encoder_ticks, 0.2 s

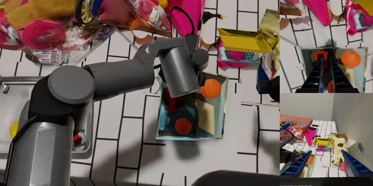R joints -5 -16 -4 -137 165 -78 93, 438 -230 236, 80 10 -59, 13 -99 1, 101. L joints -77 23 -85 -67 68 53 30, 445 -15 49, 24 -16 -96, -16 -98 12, 23. Camera 125 85 1005, 27 3 -96, 10 -100 0
1992,1867,1998,489,3923,1164,3105,101,1169,2312,1085,1281,2824,2652,2385,23

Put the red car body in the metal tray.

1992,1867,1998,489,3923,1164,3105,101,1173,2305,1084,1296,2822,2645,2391,24
